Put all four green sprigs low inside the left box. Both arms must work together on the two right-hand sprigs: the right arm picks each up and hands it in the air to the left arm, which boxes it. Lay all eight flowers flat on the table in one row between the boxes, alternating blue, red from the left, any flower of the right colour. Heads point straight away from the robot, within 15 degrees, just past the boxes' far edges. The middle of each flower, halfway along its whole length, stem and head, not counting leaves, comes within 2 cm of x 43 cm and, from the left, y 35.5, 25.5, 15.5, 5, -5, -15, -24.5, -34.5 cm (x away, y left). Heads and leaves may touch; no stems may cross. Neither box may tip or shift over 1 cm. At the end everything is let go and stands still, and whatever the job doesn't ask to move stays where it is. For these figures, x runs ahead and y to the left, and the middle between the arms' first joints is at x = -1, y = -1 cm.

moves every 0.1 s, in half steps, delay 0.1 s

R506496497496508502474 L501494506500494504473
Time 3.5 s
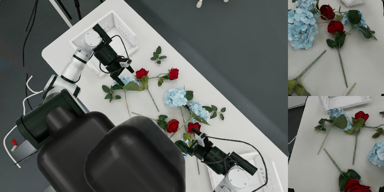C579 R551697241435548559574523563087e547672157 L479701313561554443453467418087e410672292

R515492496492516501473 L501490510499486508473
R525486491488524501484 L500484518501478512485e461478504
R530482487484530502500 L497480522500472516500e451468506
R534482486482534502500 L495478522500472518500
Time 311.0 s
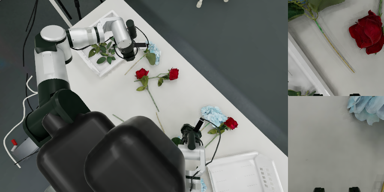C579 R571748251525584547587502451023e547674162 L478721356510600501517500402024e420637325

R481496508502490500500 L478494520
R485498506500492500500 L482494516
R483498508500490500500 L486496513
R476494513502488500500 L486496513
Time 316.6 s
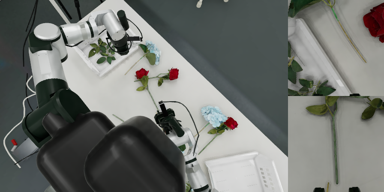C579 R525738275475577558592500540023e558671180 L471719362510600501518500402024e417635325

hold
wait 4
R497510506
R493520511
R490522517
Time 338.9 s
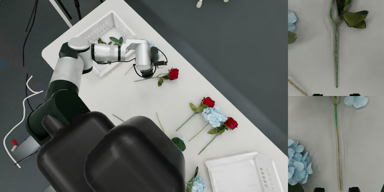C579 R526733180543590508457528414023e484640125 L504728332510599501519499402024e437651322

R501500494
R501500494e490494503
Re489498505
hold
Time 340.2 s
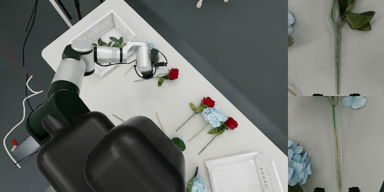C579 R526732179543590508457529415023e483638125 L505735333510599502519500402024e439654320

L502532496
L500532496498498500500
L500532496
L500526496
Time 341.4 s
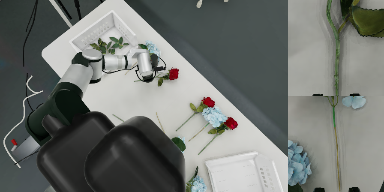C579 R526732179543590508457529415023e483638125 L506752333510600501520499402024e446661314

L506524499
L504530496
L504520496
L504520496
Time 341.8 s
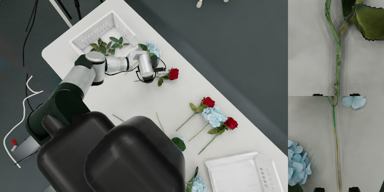C579 R526732179543590508457529415023e483638125 L506756333510600501520499402024e448663312

L506526499
L504524496
L507524495
L506526497
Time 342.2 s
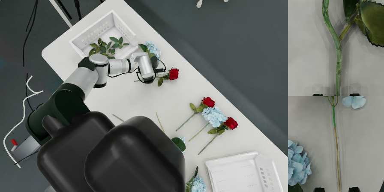C579 R526732179543590508457529415023e483638125 L507762333510599502520500402024e452664310

L504520496
L504508496
L504502496
L504502496500500498476
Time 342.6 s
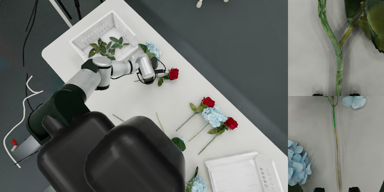C579 R526732179543590508457529415023e483638125 L507764333510600501520499402024e454665308

L502502496500500498476
L500502496500500500489
hold
hold
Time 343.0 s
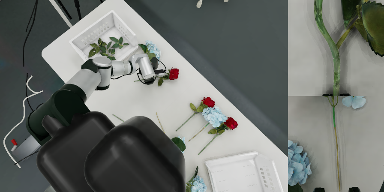C579 R526732179543590508457529415023e483638125 L508764333510599502520500402005e454665308

hold
L500482498
L500464498
L499446506
L497440506
L500446504e468490516
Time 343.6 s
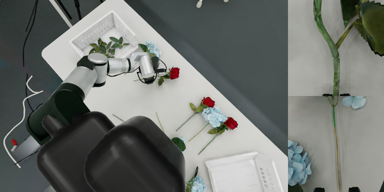C579 R526732179543590508457529415023e483638125 L508756332510599501520499402005e450663311

L500456504e475494509
L500478502
L499492506
L498498504
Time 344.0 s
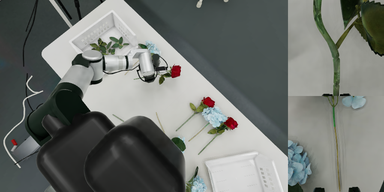C579 R526732179543590508457529415023e483638125 L508749332510599501520499402005e446662314

L498498504
L498498504
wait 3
L496502504500492500496
L491504507500484500496
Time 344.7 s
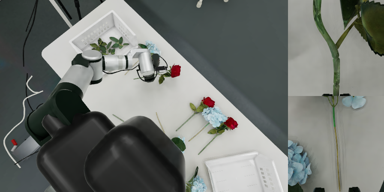C579 R526732179543590508457529415023e483638125 L508749333510599502521499402005e445662314

L486506513500474500496
L482506514500468500496
L480508516500466500496
L480508516500464500496
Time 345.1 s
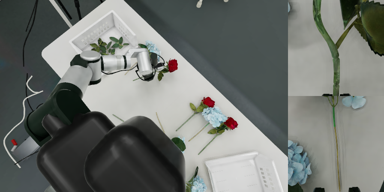C579 R526732179543590508457529415023e483638125 L504750335509599504543499410005e443663313

L482512516500464498496
L482514514500468498496
L489510507500480500496
L496512504498488500496
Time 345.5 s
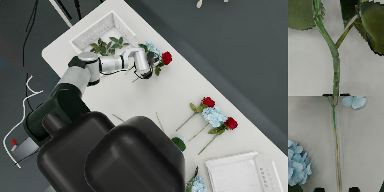C579 R526732179543590508457529415023e483638125 L501752338509599506561499421005e442664312

L498518502498488500496
L496518504500486500496
L500512500500492498496
L500512498
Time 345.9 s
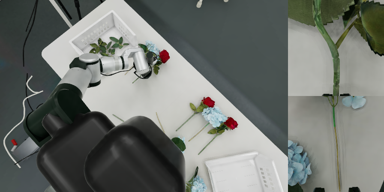C579 R526732179543590508457529415023e483638125 L499755339508599507568499426005e443665311

L502516496
L502516496
L502512498
L504510498
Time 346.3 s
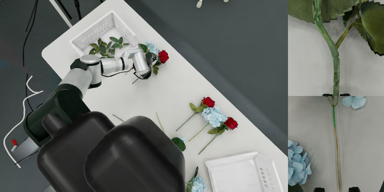C579 R526732179543590508457529415023e483638125 L499758339508599507568499427005e444666310

L506510497500500500496
L506510497
L506506499
L504504498
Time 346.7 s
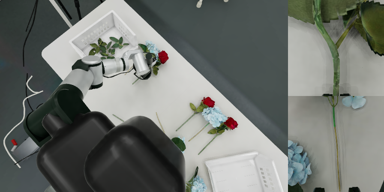C579 R526732179543590508457529415023e483638125 L499760339508599507569499428005e445666310

L506506497
L506506497
L504506496
L504506498
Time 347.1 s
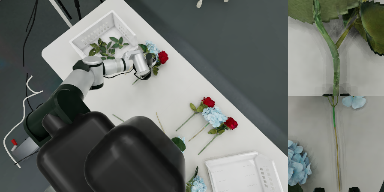C579 R526732179543590508457529415023e483638125 L499761339508599507569499428005e446666309

L504506496
L506506497
L506506497
L506506497
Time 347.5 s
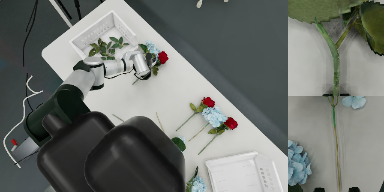C579 R526732179543590508457529415023e483638125 L499762339508599507569499427005e446667309

L506506499
L506506499
L504506496
L505504495
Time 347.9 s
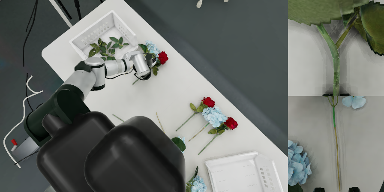C579 R526732179543590508457529415023e483638125 L499763340508599507569499427005e447667308

L504502496
L504500496
L504500496500500500520
L504500496500500500520
L504500496500500500515
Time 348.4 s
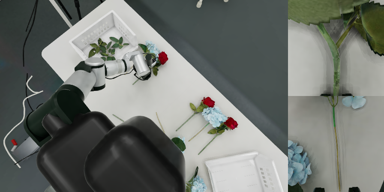C579 R526732179543590508457529415023e483638125 L499764339508599507569499428015e447667308

L504500498
hold
hold
hold
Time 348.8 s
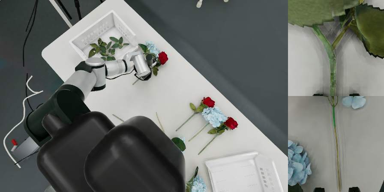C579 R526732179543590508457529415023e483638125 L499764339508599507569499428024e447667308

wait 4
L498476498498502500500
L497454494
L481446476501512494500
L465448454501524492500
L463470457501522494500
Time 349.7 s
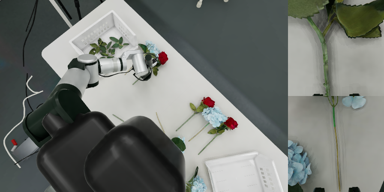C579 R526732179543590508457529415023e483638125 L497753333512599505562497421024e437665311

L475488473500514496500
L478496477500512496500
L480496478500512496500
L480496478500512496500
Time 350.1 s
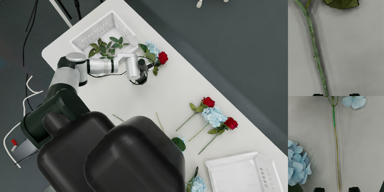C579 R526732179543590508457529415023e483638125 L494751328515599504555495416024e428663312

L484496480500512496500
L482496480500512498500
L482494478500512498500
L482494478500512496500
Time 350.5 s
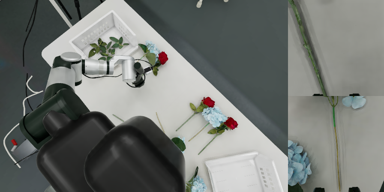C579 R526732179543590508457529415023e483638125 L491750324518598503547494412024e423662311

L480494478500512496500e467498490
L478494477500512496500e467498490
L484496480500510496500
L484496482500510496500
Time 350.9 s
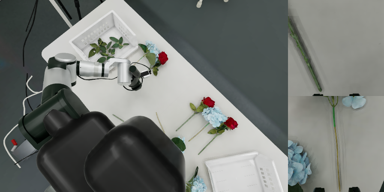C579 R526732179543590508457529415023e483638125 L488749319522598502539493408024e417661310

L484494480500512496500
L480494478500514496500
L481494476500514496500
L481494476502512496500
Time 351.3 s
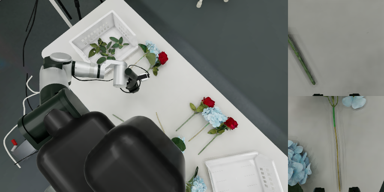C579 R526732179543590508457529415023e483638125 L485748315525597500531492405024e413660310

L484496480500510496500
L482496478500510498500
L480494478500512498500
L483494474500514496500
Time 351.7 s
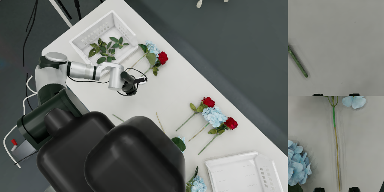C579 R526732179543590508457529415023e483638125 L483747310527596499523492403024e409658309

L481494476500512496500
L481494474500512496500
L482496480500510496500
L484496480500512496500
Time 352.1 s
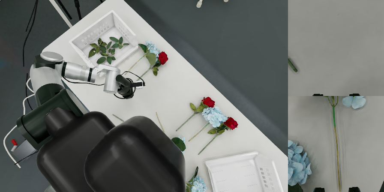C579 R526732179543590508457529415023e483638125 L480745305530595497515492401024e405655309

L482494478500512498500
L481494476500512496500
L481494476500514496500
L479494475500514498500
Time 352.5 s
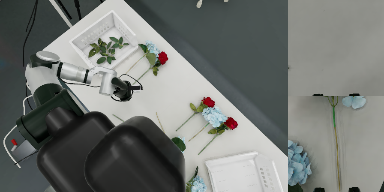C579 R526732179543590508457529415023e483638125 L477744301533594494506492400024e402653308

L484494478500510496500e481494490
L484496478500510496500e481494488
L485494476498512496500
L485492476498512496500
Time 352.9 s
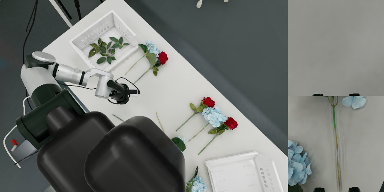C579 R526732179543590508457529415023e483638125 L474743296535594492497492400024e398651307

L481494476500512496500
L481494474500514496500
L482496478500510498500
L484494480500510498500
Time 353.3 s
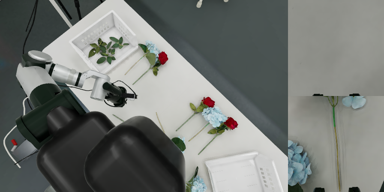C579 R526732179543590508457529415023e483638125 L471742291536592489489493401024e396649306

L485494476500512496500
L483494476500514496500
L481494474500514496500
L481494474500512496500
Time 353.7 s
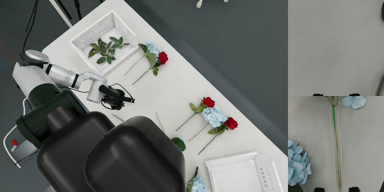C579 R526732179543590508457529415023e483638125 L469741287538591486480494402024e394646306

L482494478500510498500
L484494478500510498500
L485494476500512496500
L481494474498514496500
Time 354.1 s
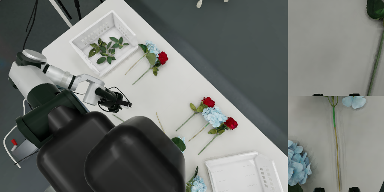C579 R526732179543590508457529415023e483638125 L466740282539591484472495404024e392644305

L481492476498514496500
L481492476500512496500e485490488
L484494478500510496500e484494486
L488494480500508496500
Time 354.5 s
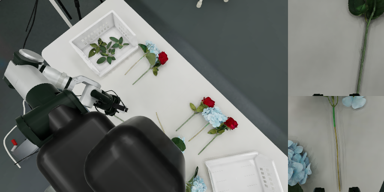C579 R526732179543590508457529415023e483638125 L462738277540589480463496407024e390642304

L490494481500508496500
L488494482500508498500
L488496484500508498500
L490496485500508498500
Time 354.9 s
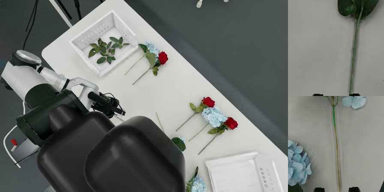C579 R526732179543590508457529415023e483638125 L461737274541588478458497409024e388641303

L489496487498508498500
L491496489498506498500
L491498491500504500500
L493498491500504498500
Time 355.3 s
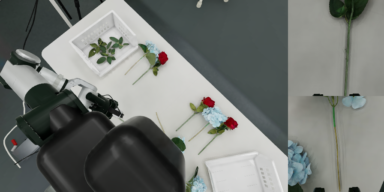C579 R526732179543590508457529415023e483638125 L459737271541588476454497411024e388640303

L493496489500506498500
L493498493
L493498493
L493498493500504500500
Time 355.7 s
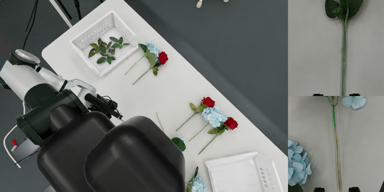C579 R526732179543590508457529415023e483638125 L458737270542587475452498412024e387640303

L495496493
L497496494
L496498496500504498500
L495498495
